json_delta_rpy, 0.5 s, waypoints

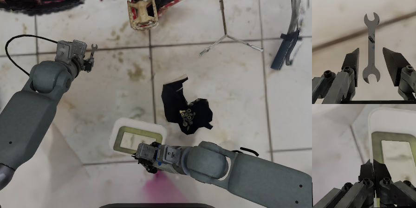R 227 79 135, -6 67 -74, 93 -23 -28, 2. L 576 255 31, 39 -11 -92, -26 -96 0, 33. Camera 369 14 1001, 3 -1 -100, -1 -100 1

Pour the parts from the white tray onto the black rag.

{"right": {"position": {"x": -30.8, "y": 56.2, "z": -64.2}, "rotation": {"roll": 0.1, "pitch": -22.6, "yaw": 24.7}, "grip": 0.00}, "left": {"position": {"x": 0.0, "y": 0.1, "z": 0.0}, "grip": 0.32}}
